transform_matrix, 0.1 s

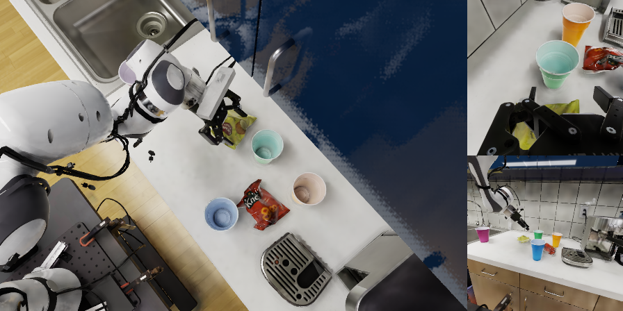R 663 6 141, 30 -67 -68, -91 -41 0, 87. Camera 446 -221 1029, 17 20 -96, 75 -66 0
matrix: 0.282 -0.911 0.301 0.663 -0.616 -0.412 -0.671 0.006 0.736 0.004 -0.677 0.141; gripper: 0.087

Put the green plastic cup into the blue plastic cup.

matrix: 0.284 -0.911 0.300 0.664 -0.618 -0.413 -0.669 0.005 0.734 0.004 -0.680 0.138
